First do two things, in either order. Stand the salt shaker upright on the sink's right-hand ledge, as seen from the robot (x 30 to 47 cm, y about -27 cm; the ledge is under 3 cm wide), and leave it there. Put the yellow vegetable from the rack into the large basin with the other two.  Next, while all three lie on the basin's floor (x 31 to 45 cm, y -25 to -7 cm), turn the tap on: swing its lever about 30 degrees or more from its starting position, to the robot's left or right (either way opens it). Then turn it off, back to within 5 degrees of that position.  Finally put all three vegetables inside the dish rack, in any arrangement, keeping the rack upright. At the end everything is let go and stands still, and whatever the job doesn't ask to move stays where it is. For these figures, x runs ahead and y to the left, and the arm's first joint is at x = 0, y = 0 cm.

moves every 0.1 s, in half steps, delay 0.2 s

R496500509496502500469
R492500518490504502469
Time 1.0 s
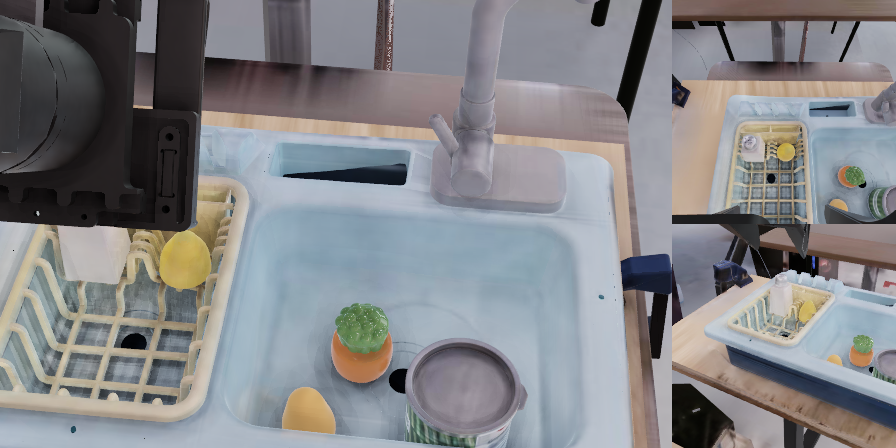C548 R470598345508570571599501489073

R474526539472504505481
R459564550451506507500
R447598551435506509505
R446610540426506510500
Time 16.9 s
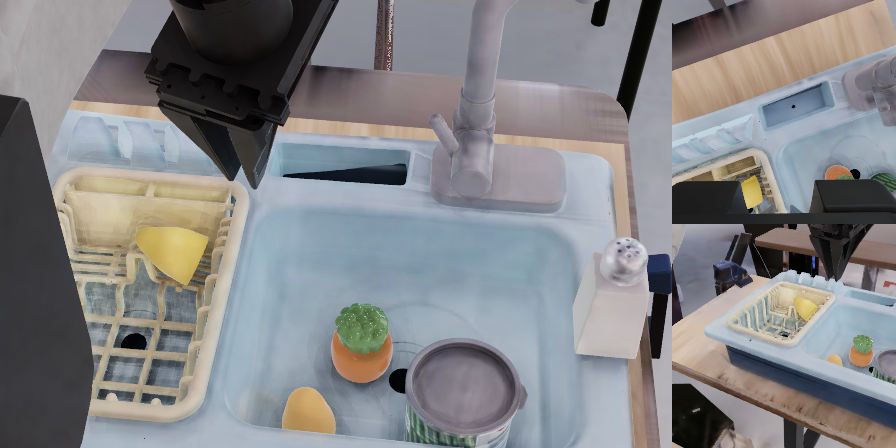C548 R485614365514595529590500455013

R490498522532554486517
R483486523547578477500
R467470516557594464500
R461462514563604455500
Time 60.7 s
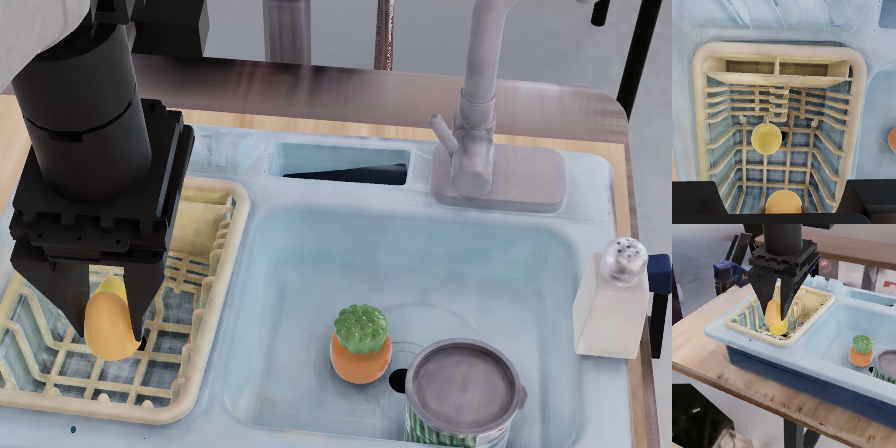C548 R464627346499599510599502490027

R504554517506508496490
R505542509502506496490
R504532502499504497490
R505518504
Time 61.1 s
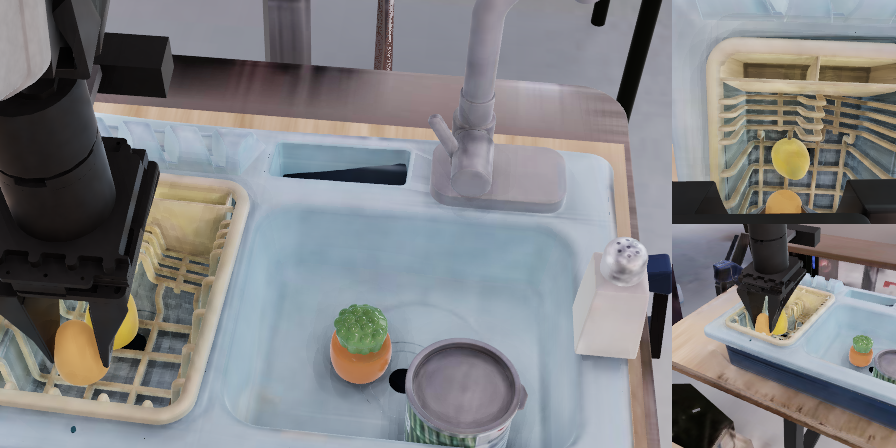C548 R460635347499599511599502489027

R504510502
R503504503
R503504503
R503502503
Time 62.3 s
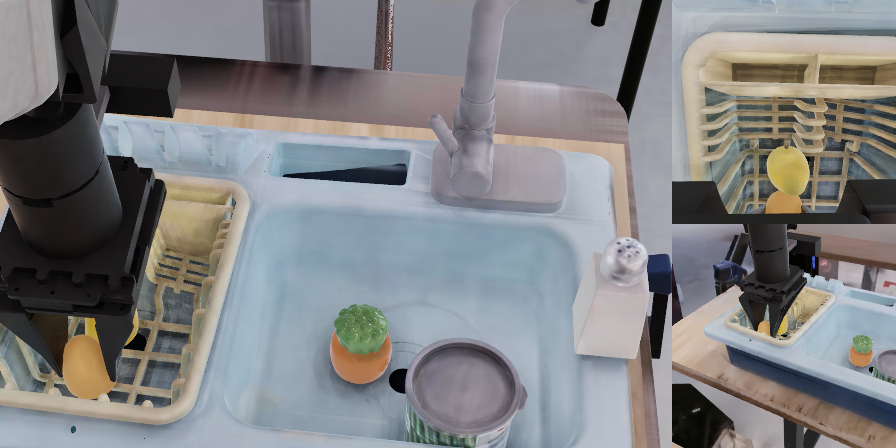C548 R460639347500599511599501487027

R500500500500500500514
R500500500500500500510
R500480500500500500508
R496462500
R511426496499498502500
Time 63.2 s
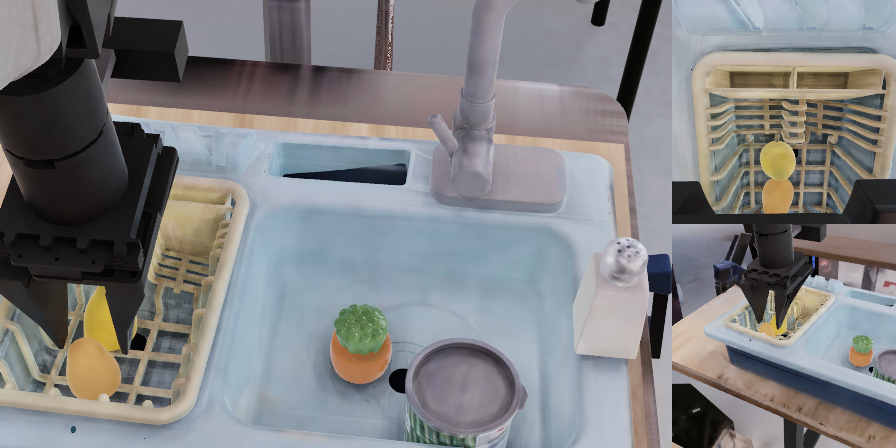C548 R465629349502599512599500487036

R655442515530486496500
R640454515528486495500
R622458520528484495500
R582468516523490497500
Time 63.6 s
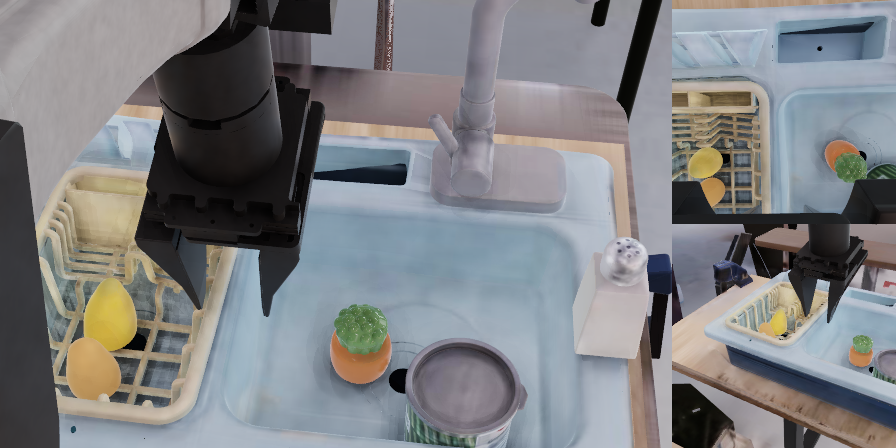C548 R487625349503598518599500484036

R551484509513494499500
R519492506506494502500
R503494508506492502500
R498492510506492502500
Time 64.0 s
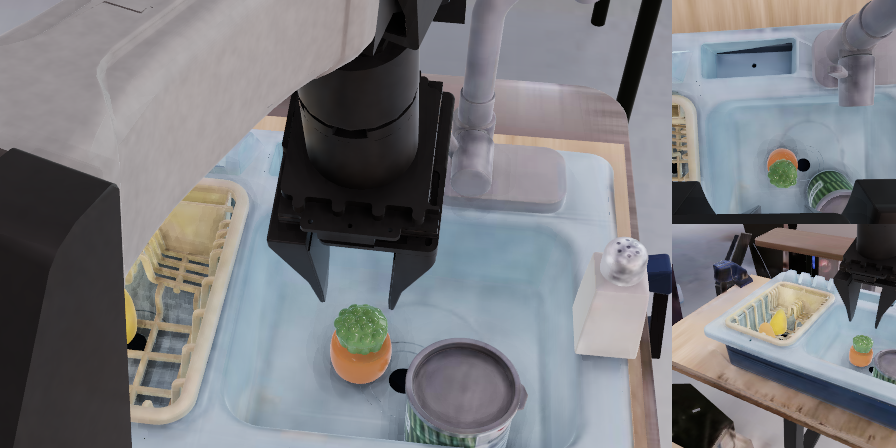C548 R502622349505597525599499483036

R496490509506492502500
R498488510504494500500
R498488510504494500500
R499490508504496500500
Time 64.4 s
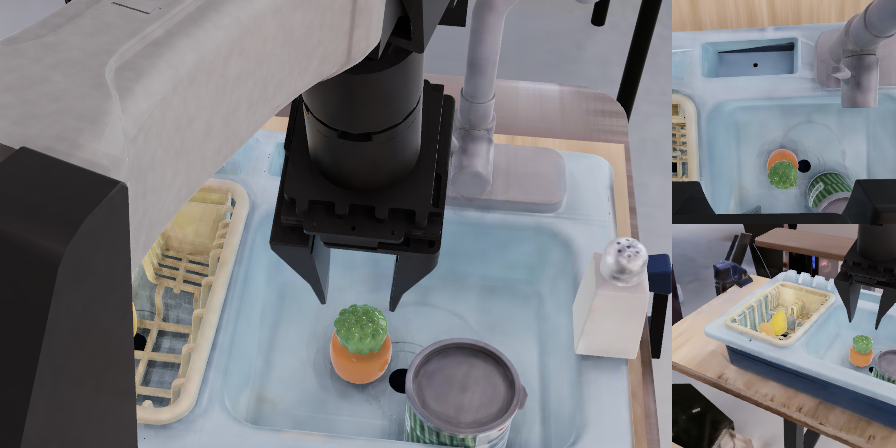C548 R502623349504597525599501484036

R499490506
R500494504
R501494503
R502496501
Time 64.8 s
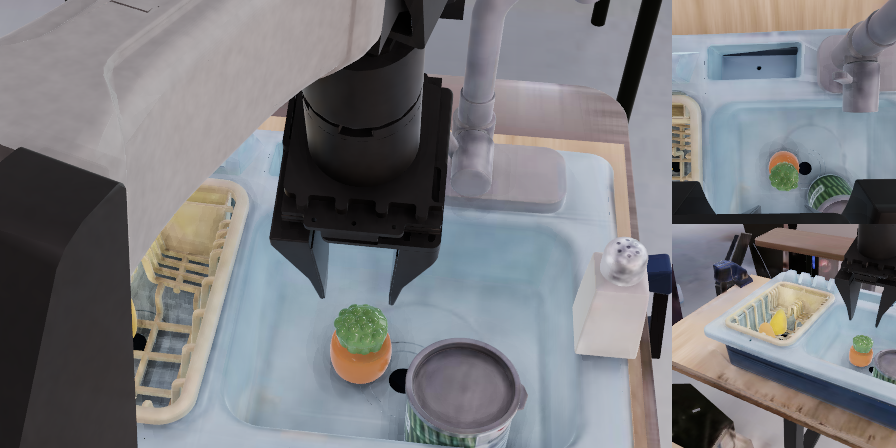C548 R502622350503596527599501486036

hold
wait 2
R503512508503500499506
R508524517505500498506
R509550519505500498505
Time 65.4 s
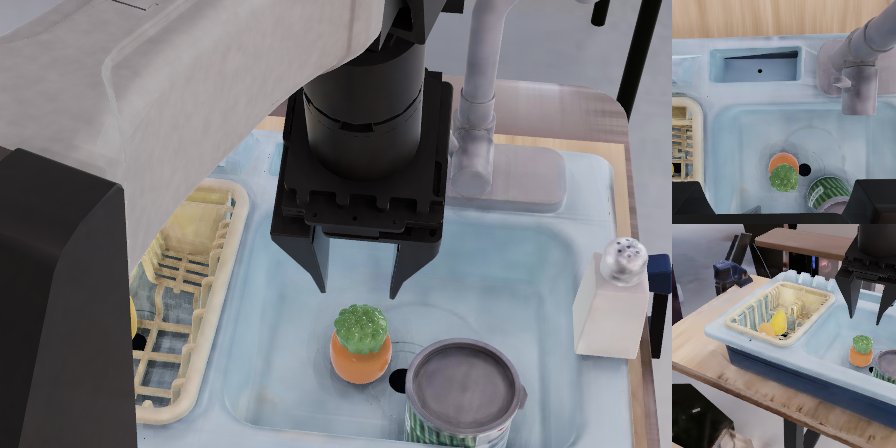C548 R502622350503596528599501486037

R509576519
R501580507
R499568502495500502500
R497550497
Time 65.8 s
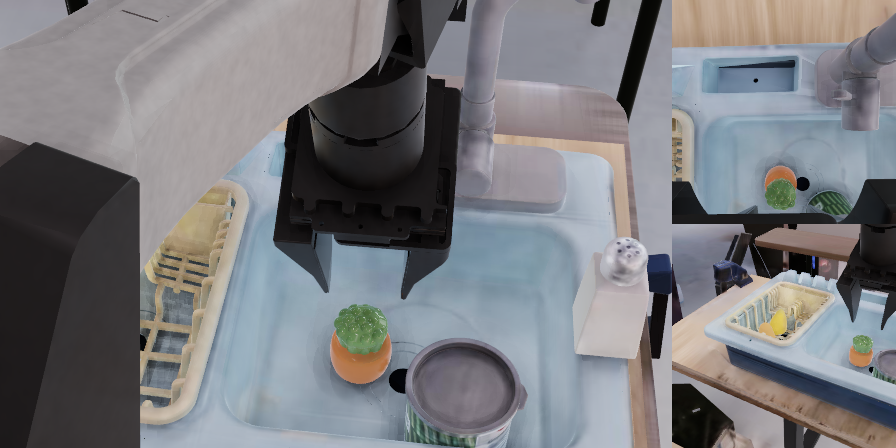C548 R503627353504595530599500486042

R497538497495500502500
R496532494
R497526492
R497524492
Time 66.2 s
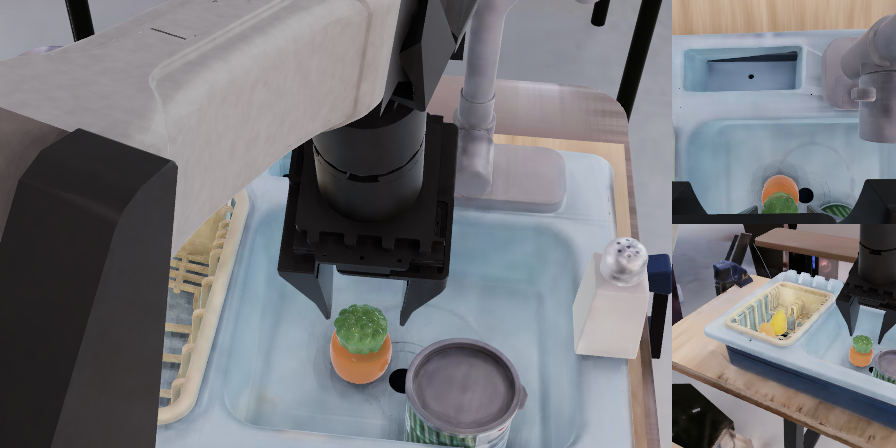C548 R503632353504596529599500486042

R498522490
R498522490
R498522490
R495520491
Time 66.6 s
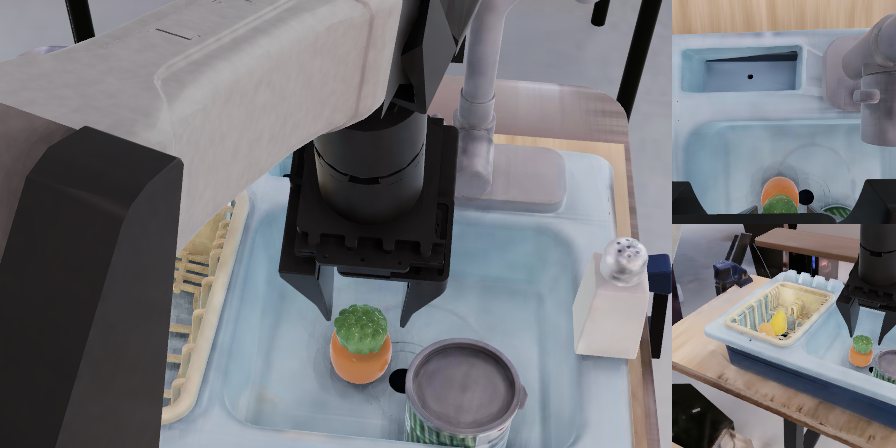C548 R503633353504596529599500486042

R496514494
R499506497
hold
hold
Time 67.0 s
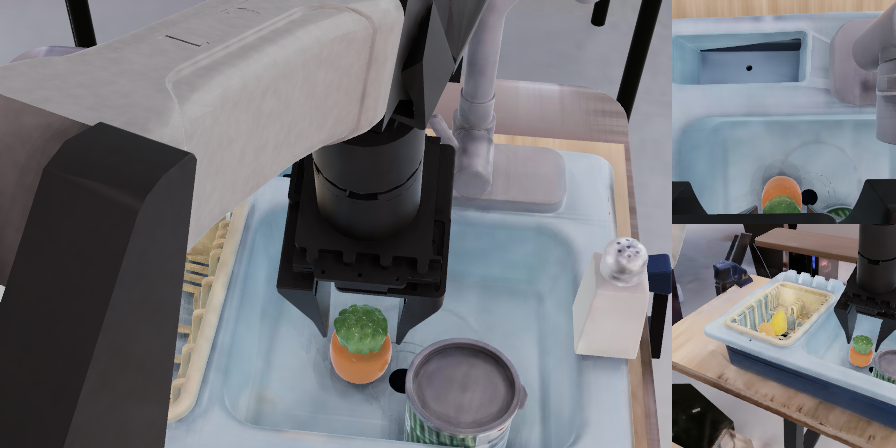C548 R502635352503596527599501486042

hold
R500498500501500498474
R500498500500500500474
R500498500500500500485
R503498499501500498490
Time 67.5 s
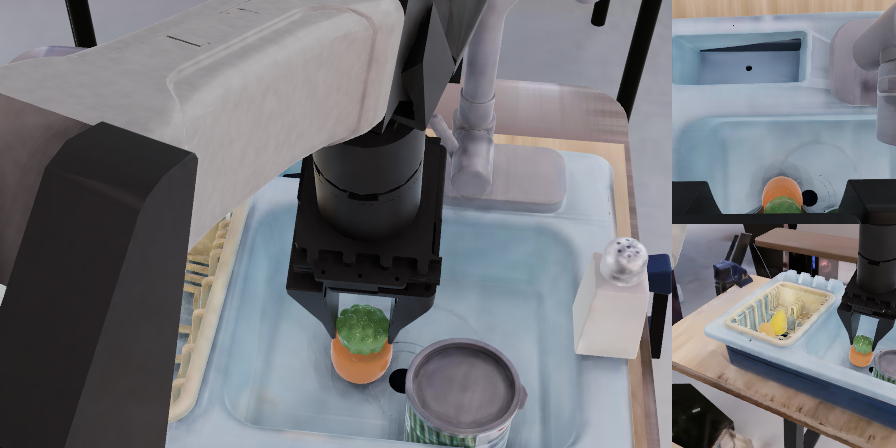C548 R502635352502596527599501486029

R503498499501500498491
R503498499501500498491
R501480498
R499460497500502500490
R480426491497504501490
R461392485495506502490
R422376488498508499490
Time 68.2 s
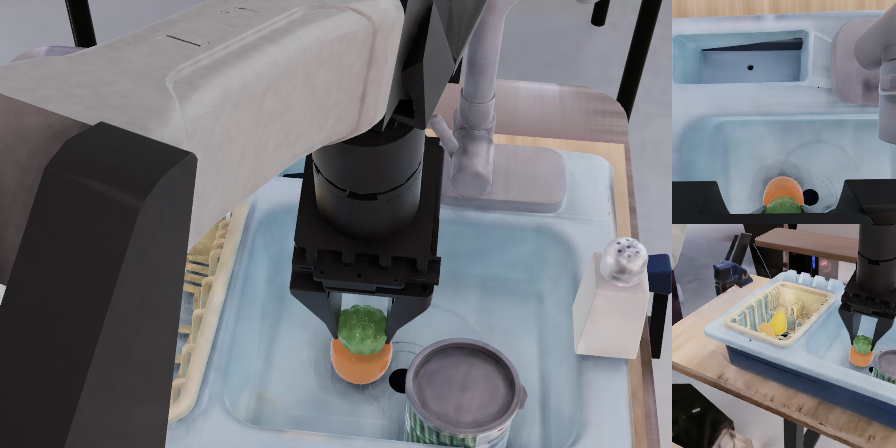C548 R502635352502596526599502486026

R388372487500510500490
R362394486504510500490
R356420490506510501490
R385482498509508499490
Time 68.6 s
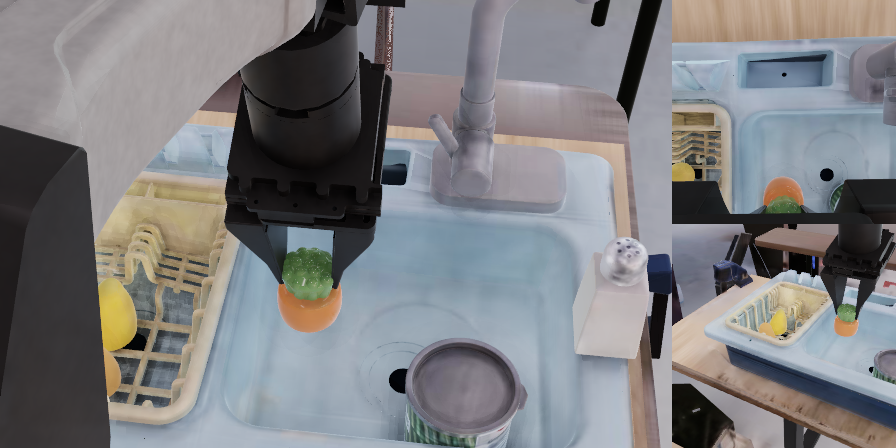C548 R488619353503596526599501487026

R417536506511506500490
R457572499504506500490
R488578503504506500490
R502548512510506498490
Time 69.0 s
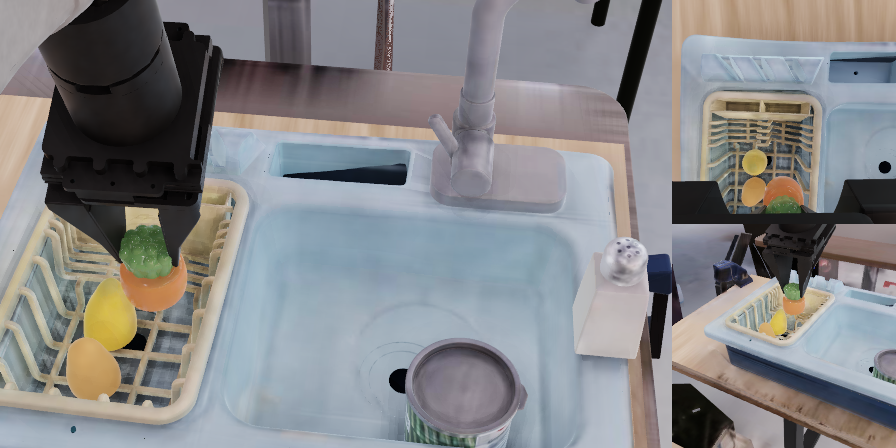C548 R471621352501596527599502490026

R504532517512504498490
R502518512509504499490
R500514504504504500490
R499506502
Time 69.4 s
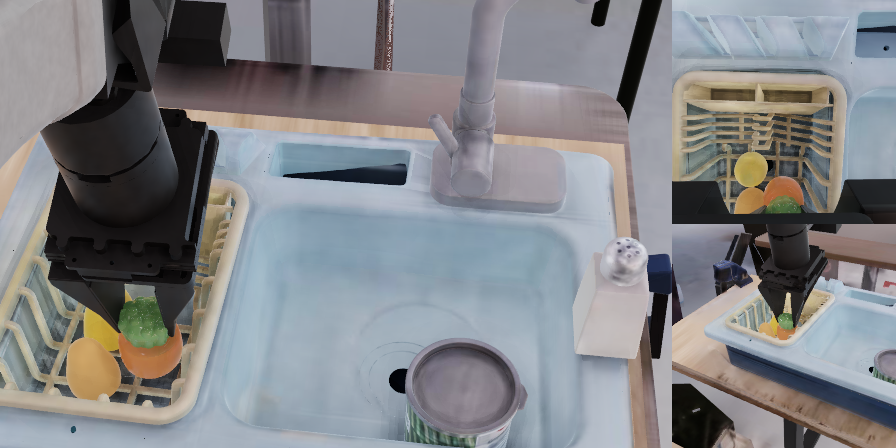C548 R470632350502597526599501489026

hold
R501496503
R501496503
R501496503
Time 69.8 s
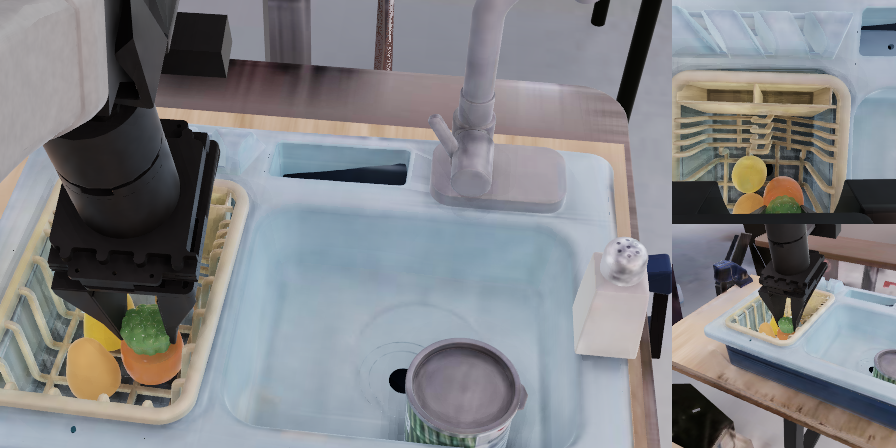C548 R470633350502597526599501488026

R501496503
R501496503
R499496502
hold
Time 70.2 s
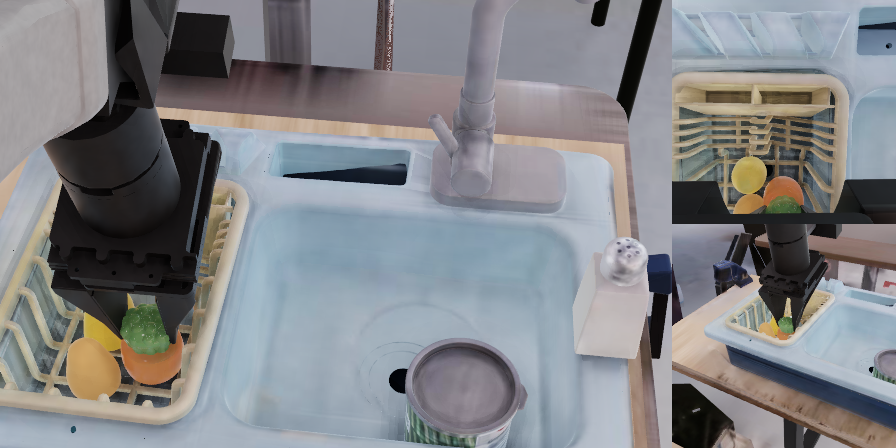C548 R470633350502597526599501487026

hold
hold
hold
hold
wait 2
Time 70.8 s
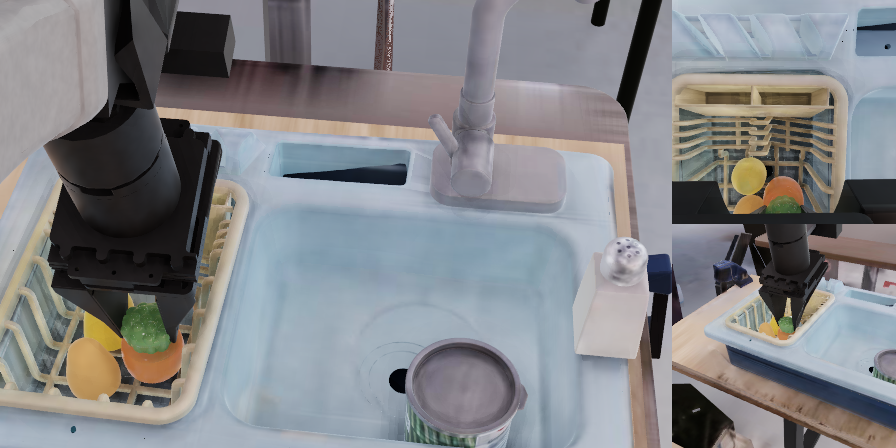C548 R470633351502596527599501487026

R500498496
R500498496498500499514
R500498496498500499514
R500498496498500499511
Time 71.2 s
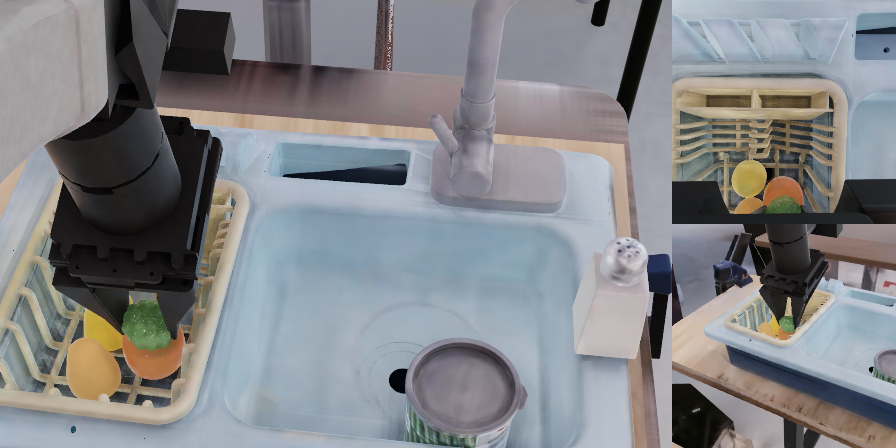C548 R470633351502596528599501487028

R502498496
R501476494
R501456492
R512418481497502501500
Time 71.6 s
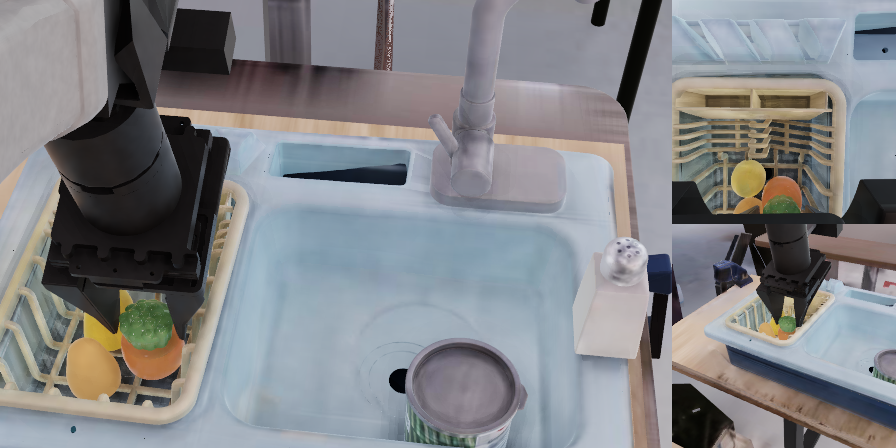C548 R470633351503596527599501487039

R526384476502504501500
R561368465512510498500
R586368452516514498500
R601392443517518496500
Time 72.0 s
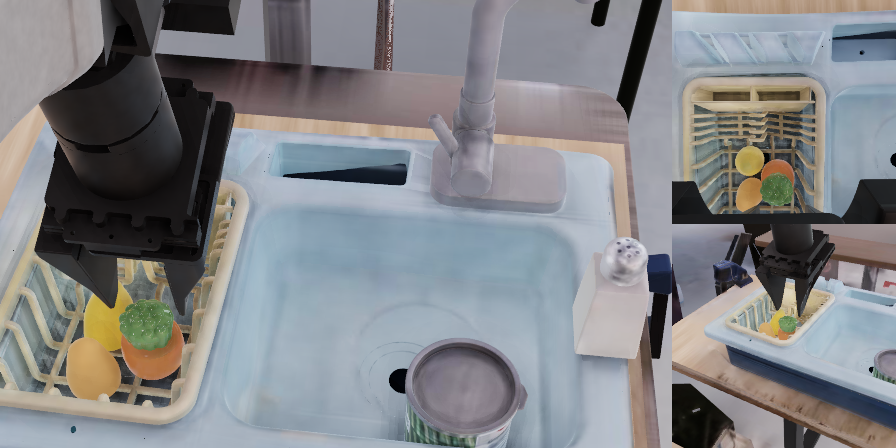C548 R472622349504596528599501484039

R600414445517516496500
R569452456509510499500
R545478467504506502500
R516492487
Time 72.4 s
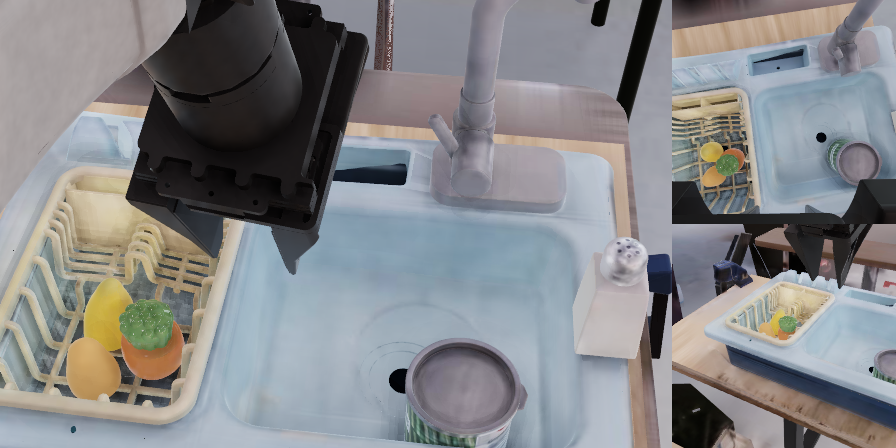C548 R492603340514591539595499468039

R498498499500496504500
R494498504500494504500
R494498504500494504500
R494498504500494504500
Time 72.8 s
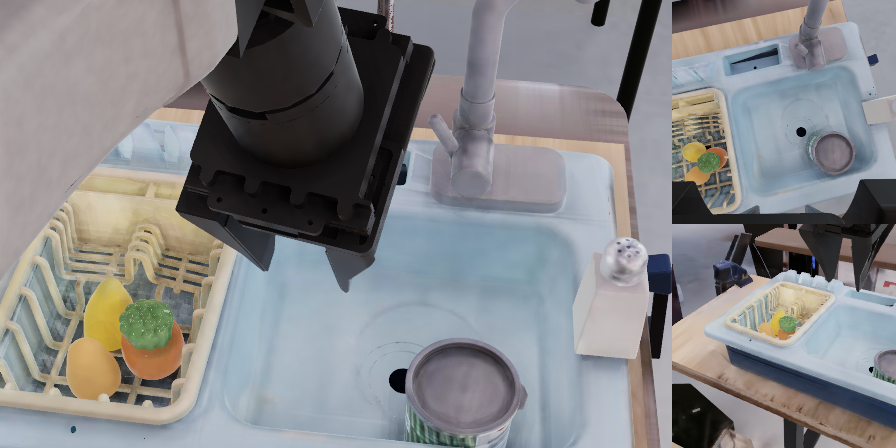C548 R495603338515591538594499465039

R494498504501494503500
R496498505
R498498504
R500498504
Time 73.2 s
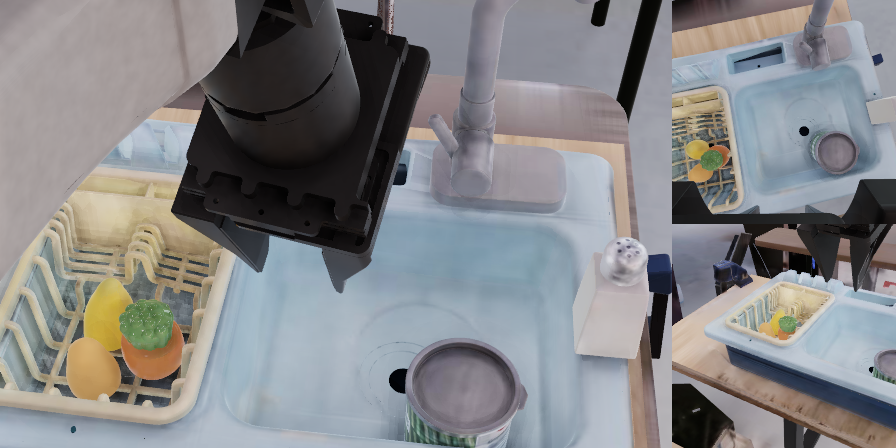C548 R494603338513591538594500467039

hold
hold
hold
hold
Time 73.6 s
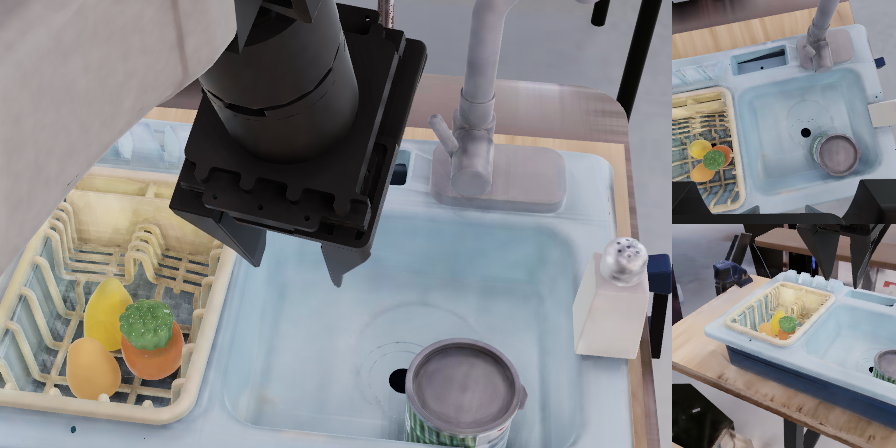C548 R494602338512591539595501468039

hold
hold
hold
hold
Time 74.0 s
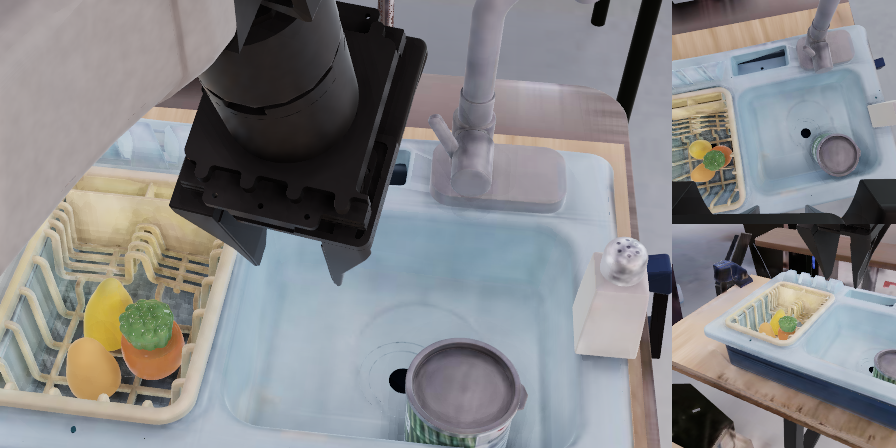C548 R494602338512591540595501468039

hold
hold
hold
hold
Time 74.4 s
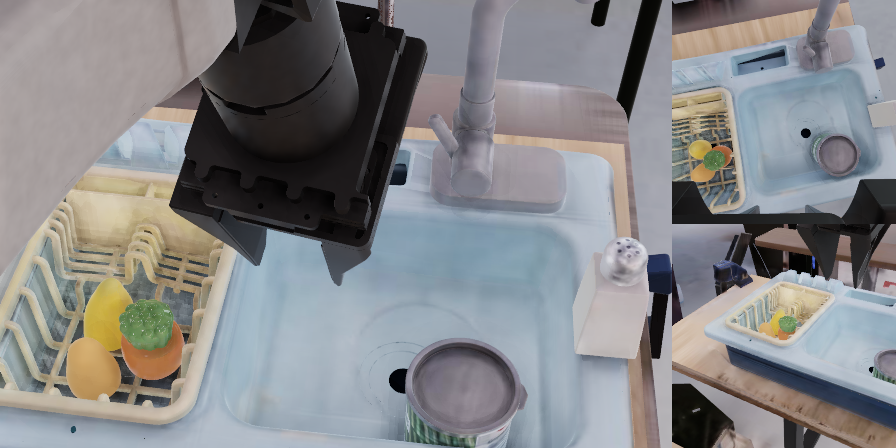C548 R494602338512591540595501468039

hold
hold
hold
hold
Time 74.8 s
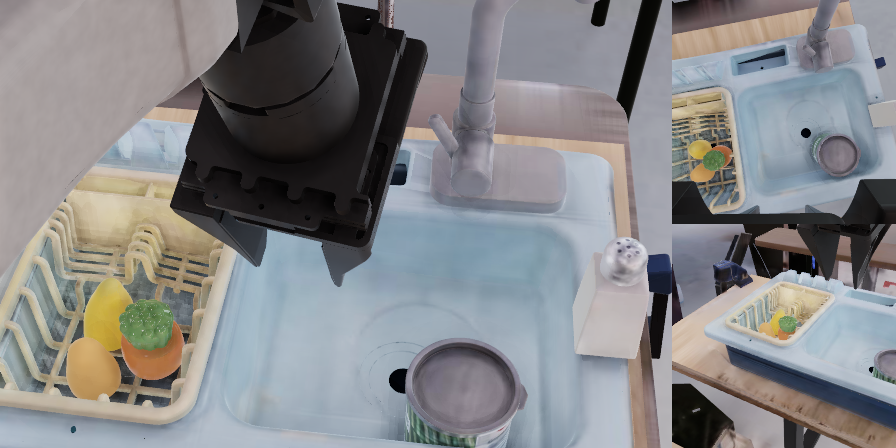C548 R494602338512591539595501468039

done
